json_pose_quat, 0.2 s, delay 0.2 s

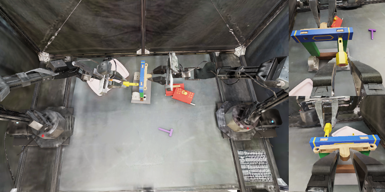R 196 -24 163, 11 96 -27, 99 -12 -2, 19. L 162 99 161, -10 -87 -49, -99 11 1, 23. Camera -171 24 869, 35 -2 -94, -4 -100 1
{"right": {"position": [0.196, -0.024, 0.163], "rotation": [0.409, -0.599, -0.524, -0.447], "gripper": 0.019}, "left": {"position": [0.162, 0.099, 0.161], "rotation": [0.378, 0.578, -0.641, 0.335], "gripper": 0.023}}

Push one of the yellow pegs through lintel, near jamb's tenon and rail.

{"right": {"position": [0.196, -0.024, 0.162], "gripper": 0.000}, "left": {"position": [0.160, 0.093, 0.160], "rotation": [0.376, 0.576, -0.644, 0.333], "gripper": 0.000}}
